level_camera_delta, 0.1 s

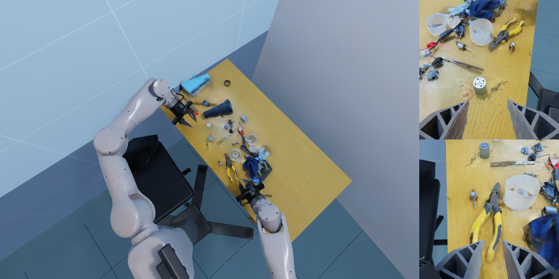R 152 1022 80, -31 70 64, 89 -2 46, 16. L -92 978 366, 59 71 -40, -56 0 -83, 35. Camera 1136, -1 96 28, 100 1 0

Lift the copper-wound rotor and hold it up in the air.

R459541539497490501499 L499502500500500500499
